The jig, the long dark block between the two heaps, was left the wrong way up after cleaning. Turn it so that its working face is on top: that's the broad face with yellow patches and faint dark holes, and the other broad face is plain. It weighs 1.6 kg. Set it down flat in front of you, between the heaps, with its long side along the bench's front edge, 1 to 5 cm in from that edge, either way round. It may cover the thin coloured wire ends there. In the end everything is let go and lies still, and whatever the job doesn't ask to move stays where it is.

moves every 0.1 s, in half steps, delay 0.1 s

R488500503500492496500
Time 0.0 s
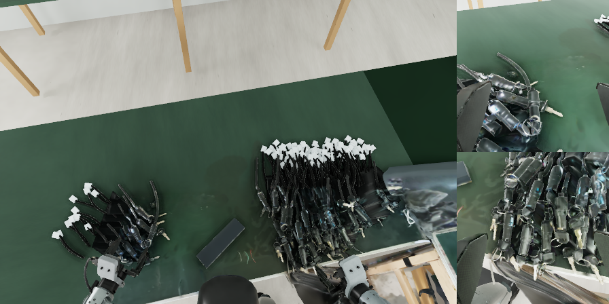C564 R574723277464560572591505541082e576717214 L436726288534526591594495466082e450735224

R476500507498484492500
R468500508499478488500
R472500509498482490500
R472502507498482490500e514478497
R470500509499480488500e518472497
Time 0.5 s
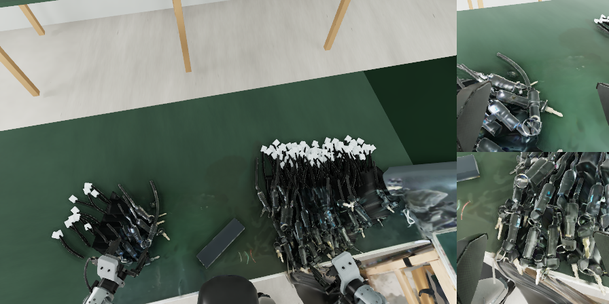C564 R570723278461562568587501550082e578716215 L436726288534526591594495466082e450735224

R462500508499474488500
R463500510500478490500
R466502508498478490500
R466502508498478490500
R464502508498478490500
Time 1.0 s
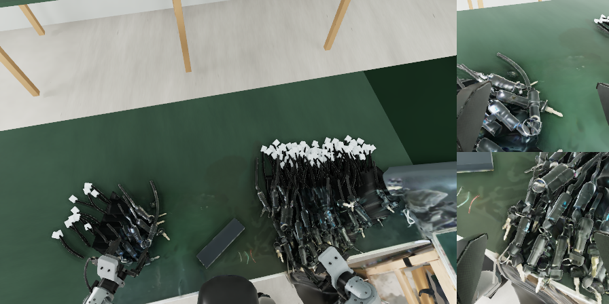C564 R563723280456566561578494563082e581712217 L436726288534526591594495466082e450735224

R468504506498480490500e515476515
R468504506499480488500e517472515
R466504506498478490500
R463502510498478490500
R468504508498478490500
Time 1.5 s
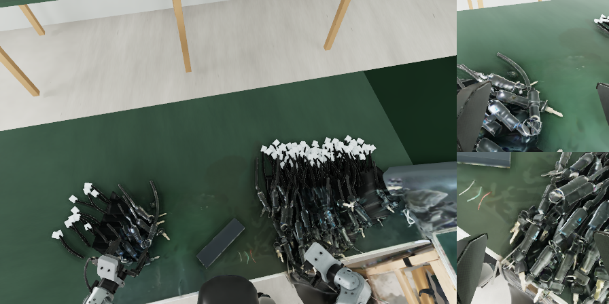C564 R556724282453571553567489574082e584708221 L436726288534526591594495466082e450735224

R470506507496480490500
R470508507496480490500
R468506508499478488500
R470508505496480490500e509470526
R470508505496480490500e509466526
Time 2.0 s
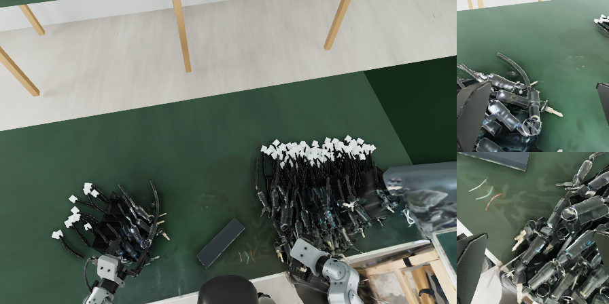C564 R549725284451575544553485584082e586704229 L436726288534526591594495466082e450735224

R468506506498478492500
R467506510500480492500
R472508509498482492500
R472508509496482490500
R472510509496480490500
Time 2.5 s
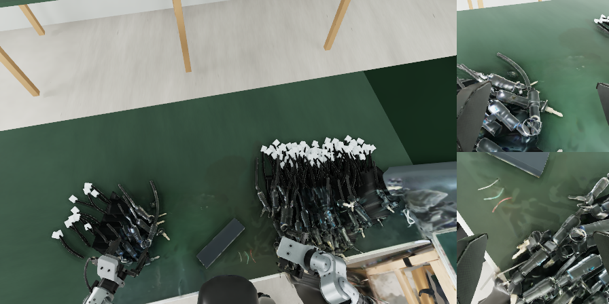C564 R542726286451579536537482591082e587698236 L436726288534526591594495466082e450735224

R472512507497480488500e496458538
R474514505494482490500e494462534
R474512505494482490500
R472514507494482492500
R474516507495482488500
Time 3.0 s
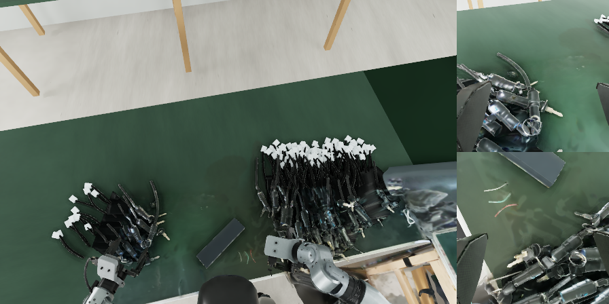C564 R535727288452583527520480596082e586691246 L436726288534526591594495466082e450735224

R480518507497484488500
R482518507497484488500
R480516509497484488500
R475512513499482488500
R479512511499484488500
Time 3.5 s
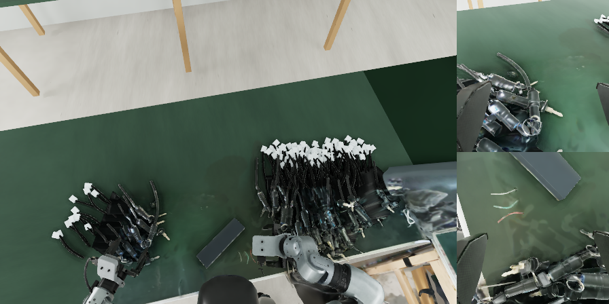C564 R528730289455587518503482598082e582691256 L436726288534526591594495466082e450735224

R481512513499484488500
R477510515501482488500
R473510517501480488500
R475510515501482488500
R475510515503482488500
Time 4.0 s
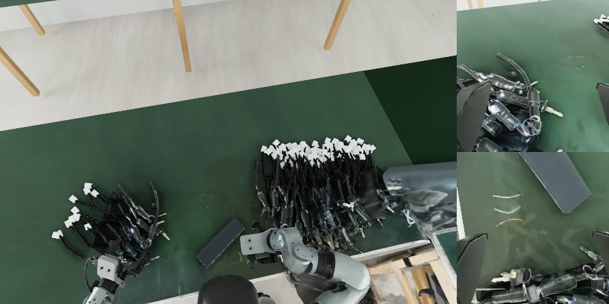C564 R522733290461592509487484598082e576692264 L436726288534526591594495466082e450735224

R475508515502482490500
R473508517502480490500
R475506517502480490500
R473506517502480490500
R473506517502480490500
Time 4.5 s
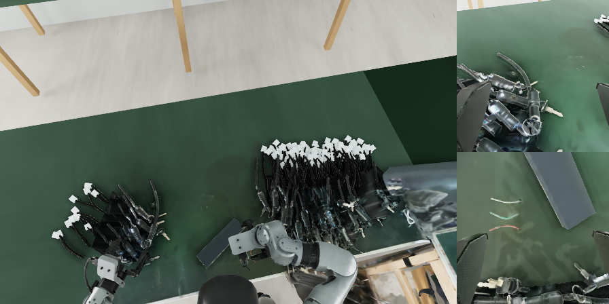C564 R517737292468595503472487595082e569692270 L436726288534526591594495466082e450735224

R471508517504480490500
R475506519504480490500
R473506519504480490500
R473506519504480490500
R471506517502480492500
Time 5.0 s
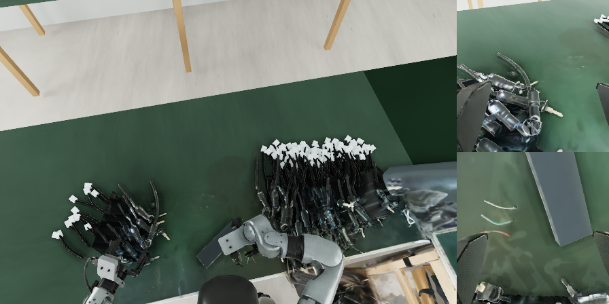C564 R511741294475597498457491590082e562692275 L436726288534526591594495466082e450735224

R473504519502480492500
R481498517504486496500
R483498515506488496500
R481498515506488496500
R477498515504486494500
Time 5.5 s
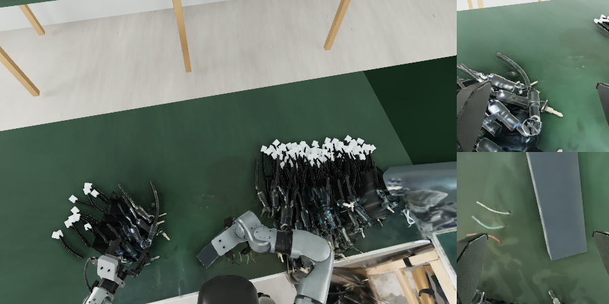C564 R507744295481598494446495584082e556692278 L436726288534526591594495466082e450735224

R479498515504486494500
R481496515504488496500
R483496515504488496500e478482507
R483494515504490498500e480480507
R486496509502492498500
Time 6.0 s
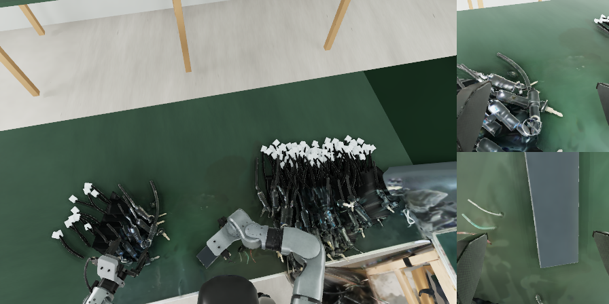C564 R505746296487599493438498579082e551692279 L436726288534526591594495466082e450735224

R484496507502492500500
R484494509504492500500
R483492511504492500500
R485490511504492498500
R485490513506494498500
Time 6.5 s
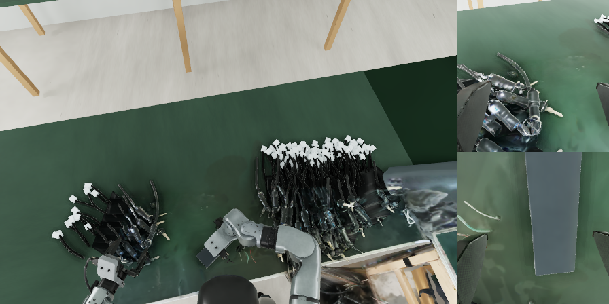C564 R503748296490599491434500575082e548692280 L436726288534526591594495466082e450735224

R485490513506494498500
R485492513506494500500
R485490513504492500500e482480503
R487490511504492500500e482480503
R486492507502494500500
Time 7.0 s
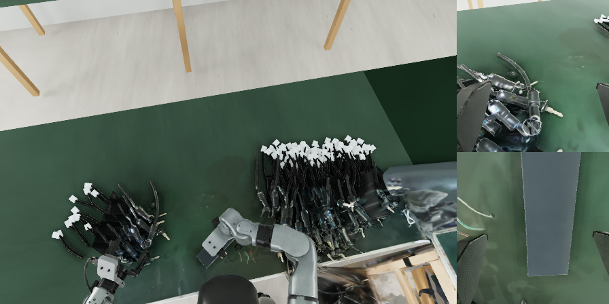C564 R502749297493599491431502572082e545691280 L436726288534526591594495466082e450735224

R486496507502494500500
R484492509504494500500
R487488511
R490486510
R492486510
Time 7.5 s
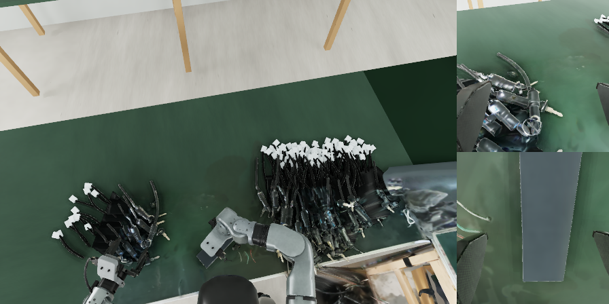C564 R500751297494599490429503570082e543691280 L436726288534526591594495466082e450735224

R492486510
R492486510
R492488508
R494492506
R496494504
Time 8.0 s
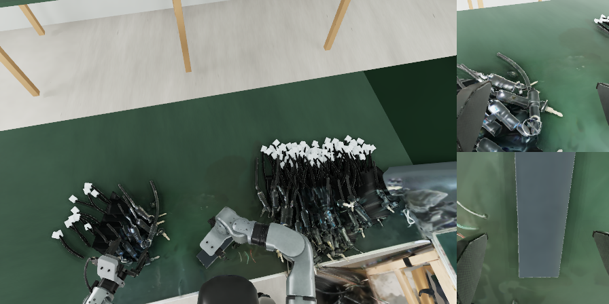C564 R500749298494599492428501569082e542690280 L436726288534526591594495467082e450735224

hold
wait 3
R494510494
R490520490
R491524488
R496530490
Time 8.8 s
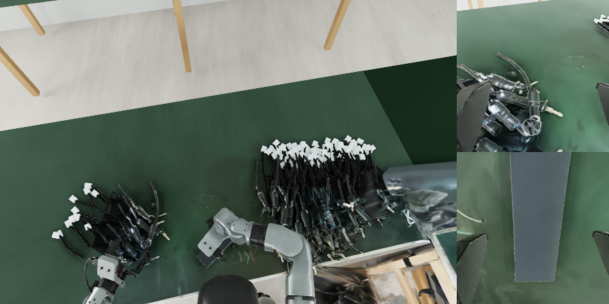C564 R498750297493599492428501569082e541691280 L436726288534526591594495467082e450735224

R498534492
R498536492
R498534494
R500536496
R502538498
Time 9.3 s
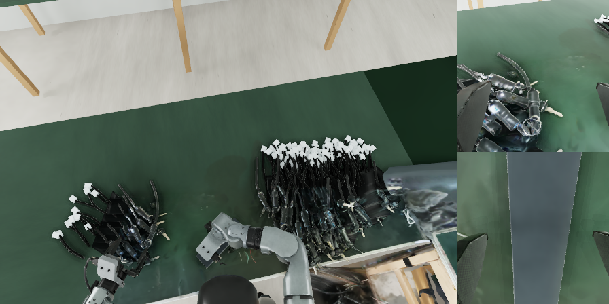C564 R496756295493599492428501569082e539694280 L436726288534526591594495467082e450735224

R504536498
R504532498
R504528496
R504522496
R504516496
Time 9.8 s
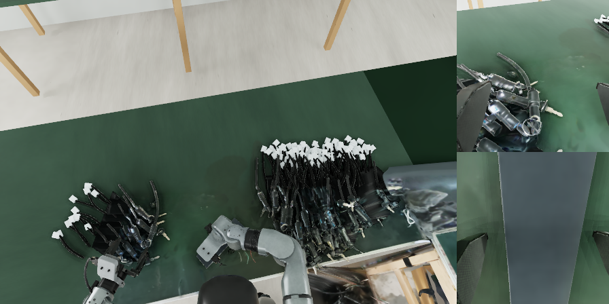C564 R496762296493599492428500570082e538698279 L436726288534526591594495467082e450735224

R504510498
R502508496
R502508496498500498460
R502506494498500498460
R504506494498500498460
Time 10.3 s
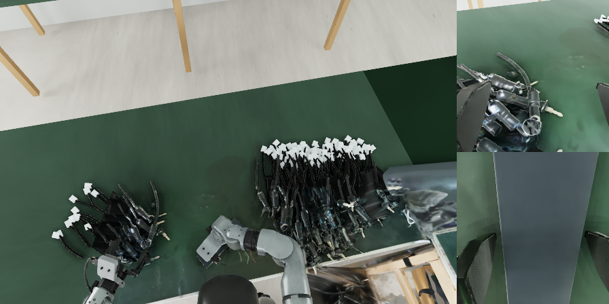C564 R496763296493599492428500570059e538699279 L436726288534526591594495467082e450735224

R504506494498500498460
R504506494498502498460
R504506496498500498460
R504506496498500498460
R504496496
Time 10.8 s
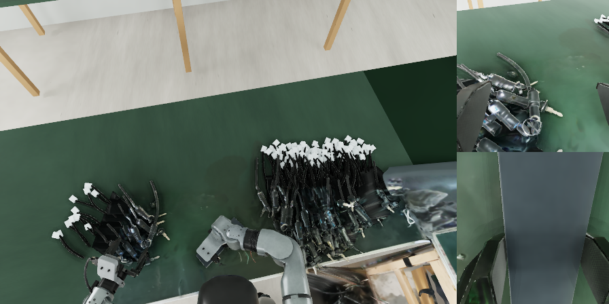C564 R496763296493599493428500570050e538698279 L436726288534526591594495467082e450735224

R504486496
R502474496
R502464498
R496458502
R487448511504500506490
R481440517508500508490
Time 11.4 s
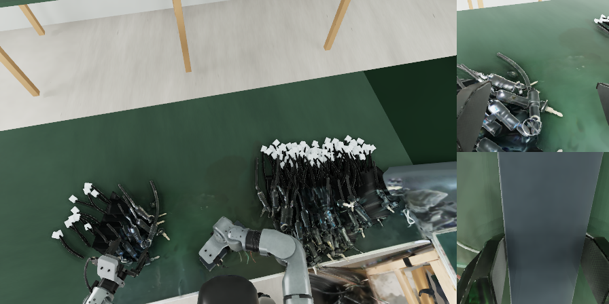C564 R499762293497599489429506570050e539697279 L436726288534526591594495467082e450735224

R483444517506500506490
R483456515506498506490
R483468513506498506490
R483470515506498506490
R483470515508498506490
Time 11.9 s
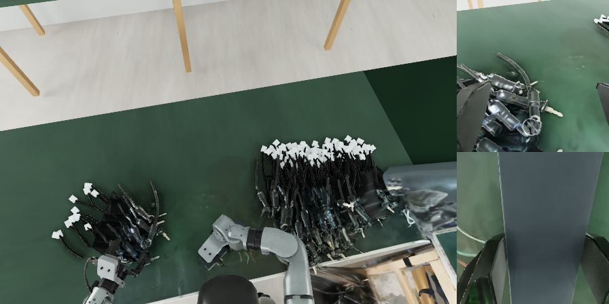C564 R499758293497599489429505570050e540695280 L436726288534526591594495467082e450735224

R483472517508500506490
R483472517508500508490
R485476513506500506490
R492486508
R496494502
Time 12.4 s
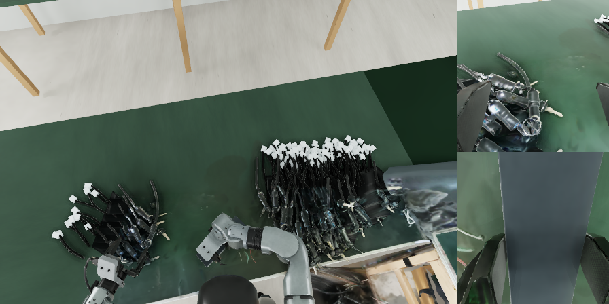C564 R497755295494599492429502570050e540693280 L436726288534526591594495467082e450735224

hold
hold
R498490498494500508490 L508500490502510498500
R496482496485500513490 L517500481504518496500
R494478496483502519490 L521500477506522496500
R492480492481502519490 L523498475506522496500e496490466
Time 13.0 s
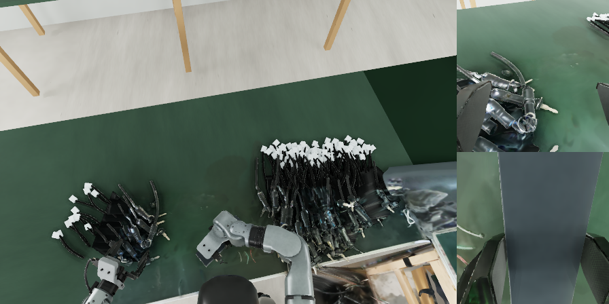C564 R497752295490599488429501570050e541693280 L437726286539525589592495461082e450735223

R494480490481504517490 L523496475506520496500e494488460
R490480490481506519490 L527494475506520496500
R489480487481506519490 L529492479508520494500
R487478485481506519490 L527496477506522496500
R487476483483506521490 L527498475506522496500e498488468
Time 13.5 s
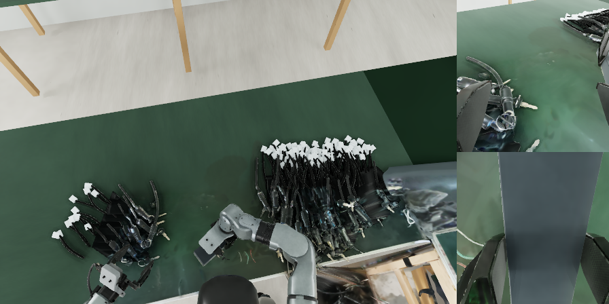C564 R496749294478595477432502573050e545693280 L442726280552521583585494448082e450734216

R485476481481508521490 L527498475506522496500e496484464
R485478481483506521490 L527496479506520494500
R481478477483506521490 L527494483508520494500
R479476475483508523490 L529498481506520496500
R477476473481508525490 L529500479506522496500e497484472
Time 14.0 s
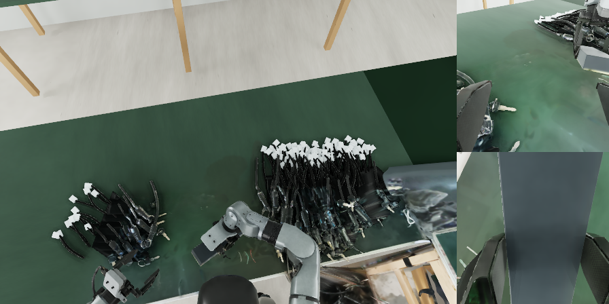C564 R494745292465588469437502578050e549694279 L448726276564517575576494436082e450732212

R479478477483506521490 L523500483506518496500e491480470
R477478475485506523490 L525498485506518494500
R475476473485510525490 L529496487508520494500
R473474469483512529490 L531498483506522494500
R477476473485506523490 L521500485504516496500e489482483
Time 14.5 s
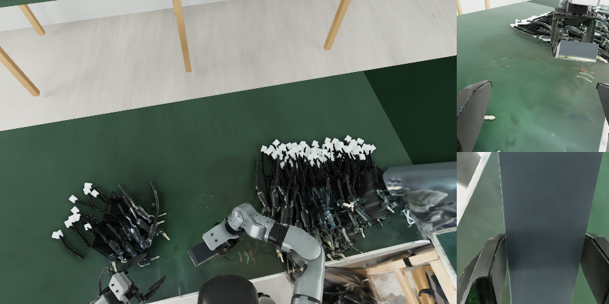C564 R492742288451580465444503583050e553696278 L454727272575513565566495425082e449729208

R473474473487506525490 L523500487504518494500e485480481
R471472471485508529490 L527498489506522494500
R472472465482510531490 L528496491508522492500
R468468462484508535490 L529500489508524494500
R466466460484508537490 L528502491506526494500e480488503
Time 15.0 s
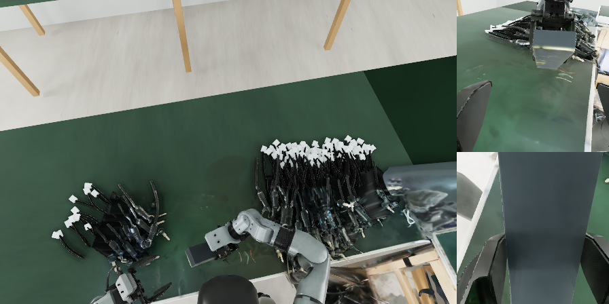C564 R489740285437569464453504588050e557700276 L460727270584509553553496415082e447727207

R466466464486508537490 L526500493506524494500e476484503
R466468462486508537490 L524500495506524494500
R466468462488506537490 L522500497506522492500
R466466462490506540490 L520500497506522494500
R470464466494500534490 L512500497504514496500
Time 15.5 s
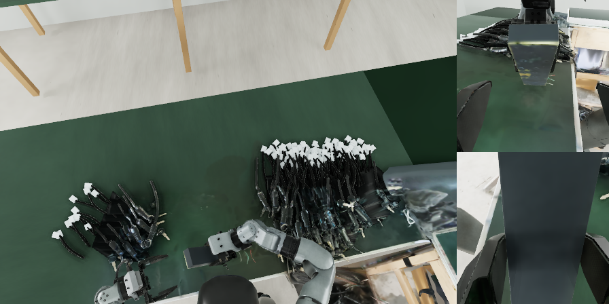C564 R486740281423555468464505593050e561705272 L465728269593504536536498407082e443725209

R468462466494500536490 L510498498504514496500
R468464466494500536490 L508498500504516494500e475482515
R468466464492502540490 L508498500504518494500
R470464464492500538490 L508498500504514494500
R471458469496496534490 L506496502504508494500
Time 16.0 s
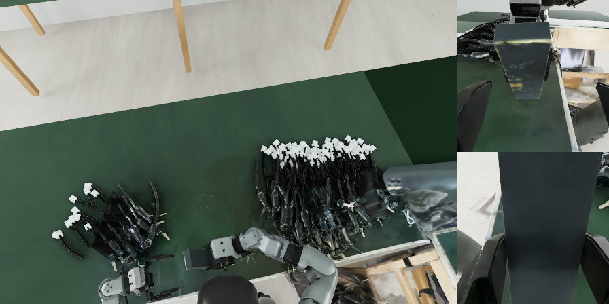C564 R484741278415545472472505596050e564710268 L468729268597502524524499403082e438722212

R471458469498496536490 L502496500504504496500
R470458466498496538490 L498496502e482476501
R470460464496496538490 L496496502e478472501
R472458467496496536490 L496494502
R471456469496496538490 L498494504
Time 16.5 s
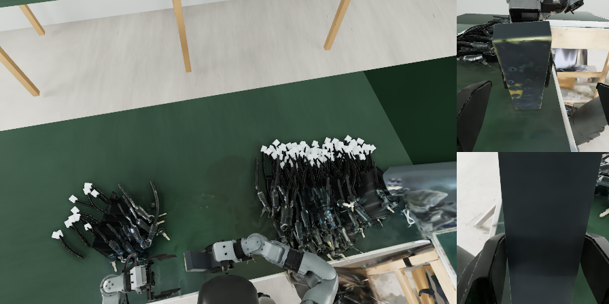C564 R483741276410536475475505597050e565714265 L469729268598500520520500402082e435719213

R473458471496498536490 L496496502
R473458469496498538490 L496498502e482474503
R473456469498498542490 Le480470503
R473454469498496544490
R473452469498496544490
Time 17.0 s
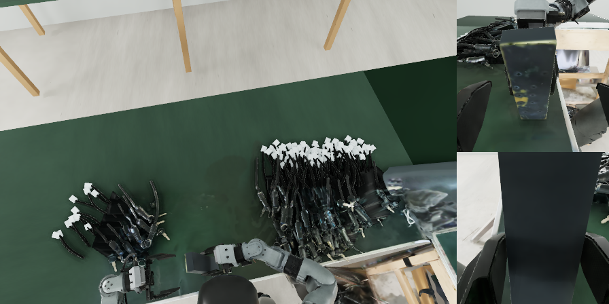C564 R481742275406526478479505598050e564718261 L468728268598500520520501402082e433716214

R475450471498498544490
R475452469495498552490
R477454469493498558490 Le486476505
R481456471493496552490 Le486474505
R487458473498496538490
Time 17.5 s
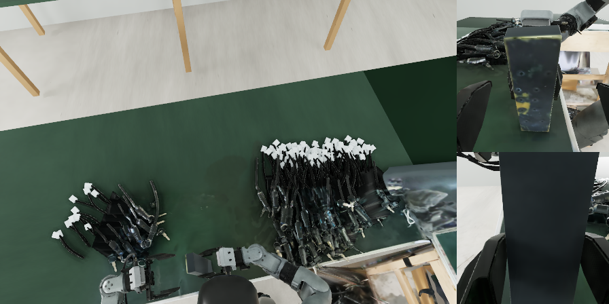C564 R479741274402506481481504598050e562724257 L468728268598500521521501402082e432715214

R489460475499496528490
R487460475499496524490
R487460473499494522490
R487462473499494522490
R489462477499494520490
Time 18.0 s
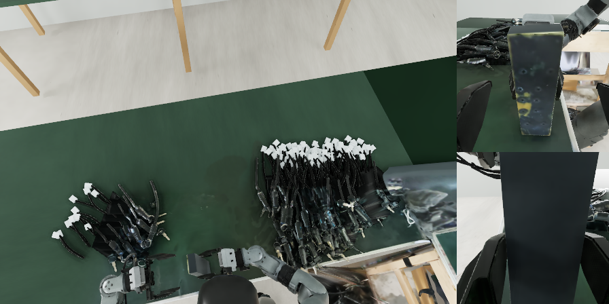C564 R479741273402500481481503598050e560726255 L469728268598499521521501402082e431713214

R491466484501496518490
R494474492501498512490
R498490496
hold
hold
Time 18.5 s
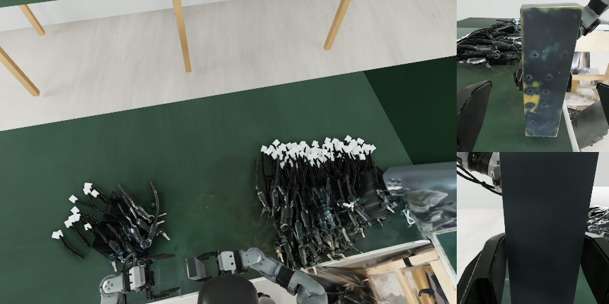C564 R477736271403492478478501598050e560727254 L468728268598499521521501402082e431713214

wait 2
R500508500498500502490 L512502501
R500514500498500504490 L524504503
R500514502 L528504501
R502512502500500504490 L530506499
R500510500500500506490 L532506500e498496504
R498510500500500506490 L536506502e498496506
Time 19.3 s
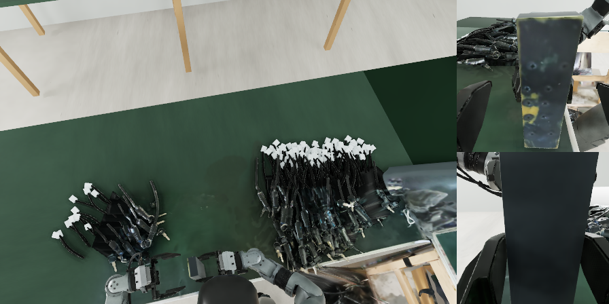C564 R477738271403489479479502598050e558728253 L473729269598499522522500402082e431713214

R500510500 L530504499
R502512502 L530504499
R500512502 L532504500
R498514502 L538504502
R498510500 L526504499
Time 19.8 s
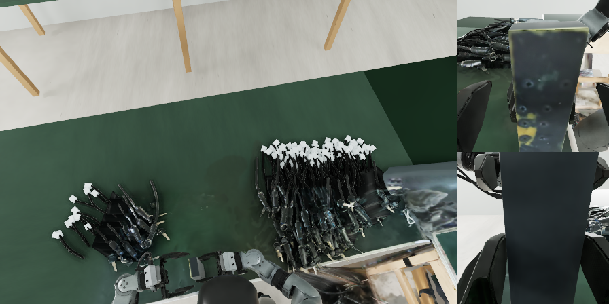C564 R477740271403487479479502598050e556729253 L479730270598499522522501402082e431714215

R500514498 L524504499
R500520498 L524504499
R500518498 L520502499500502500460
R500518498 L512502499500502500460
R500518498496500494490 L506502498500502502460
